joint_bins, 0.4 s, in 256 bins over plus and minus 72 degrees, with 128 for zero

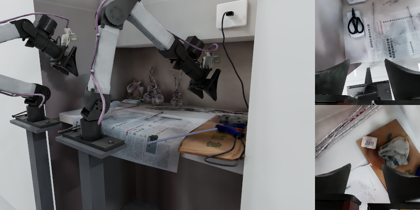R joints -20 102 66 -2 6 1, 442 -360 109, 69 -38 -61, -44 -90 5, 78. L joints 5 22 43 -56 11 7, 163 160 202, 82 -12 -56, -15 -99 0, 87. Camera -408 -727 258, 79 58 -20, 59 -81 0

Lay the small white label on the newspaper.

126 150 151 128 129 130 230 128 128 128 128 128 128 255
